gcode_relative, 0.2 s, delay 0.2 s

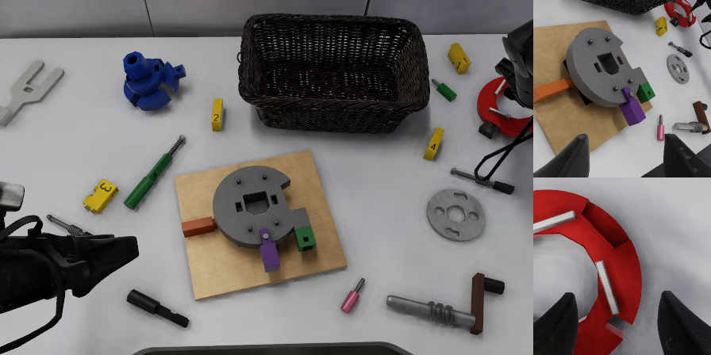R 473 -430 68, 19 -48 -86, -82 -56 13, 45. L 195 164 194, 49 -72 -49, -34 -67 66, 39. Camera -9 9 698, 50 -1 -87, -1 -100 1

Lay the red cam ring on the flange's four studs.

T1 G91 G1 X0.8 Y-2.9 Z-5.2 A0.0 B0.0 C0.0 S46.3
T2 G91 G1 X0.0 Y0.0 Z0.0 A0.0 B0.0 C0.0 S40.0
